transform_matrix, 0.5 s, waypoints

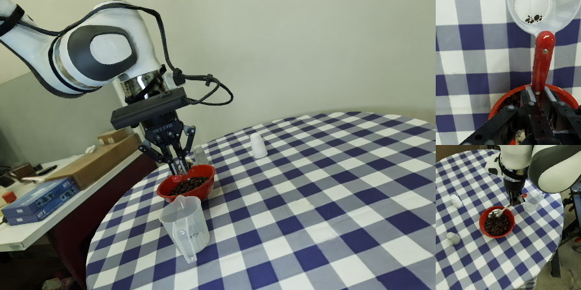R 525 29 120, 0 0 -100, -55 84 0, 14. Camera 127 -376 326, 77 56 -31, 47 -83 -31
matrix: -0.836 -0.548 -0.005 0.525 -0.548 0.836 0.001 0.029 0.003 0.004 -1.000 0.120; gripper: 0.014

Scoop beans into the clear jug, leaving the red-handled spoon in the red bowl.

matrix: -0.835 -0.551 -0.003 0.487 -0.551 0.835 -0.001 0.009 0.003 0.001 -1.000 0.131; gripper: 0.000
